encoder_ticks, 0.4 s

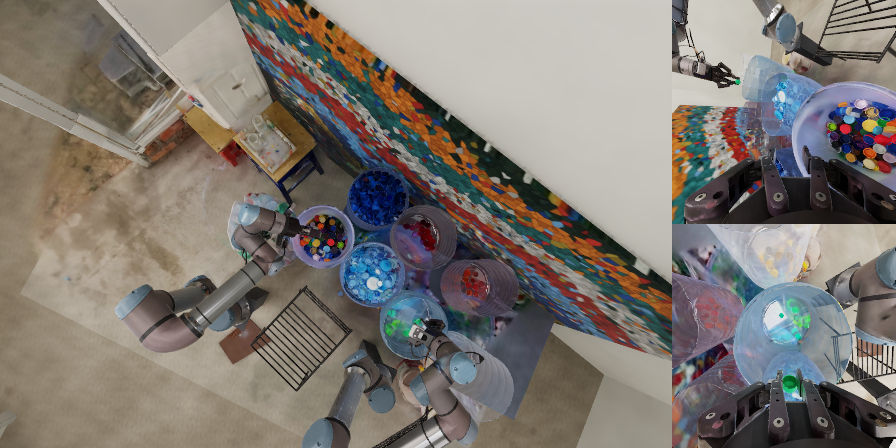R joints 63 -115 105 -81 -77 -86, 365 -351 373, 12 21 -97, -86 50 0, 24. L joints 70 -90 112 -149 -134 -46, 507 142 365, 16 -80 -57, -12 56 -82, 45. Camera 476 56 1569, 8 4 -100, 43 -90 0
2767,739,3245,1128,1174,1072,24,2839,1028,3320,357,520,1520,45

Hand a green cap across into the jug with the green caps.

2738,704,3260,1152,1130,1076,0,2839,1028,3320,357,520,1520,45
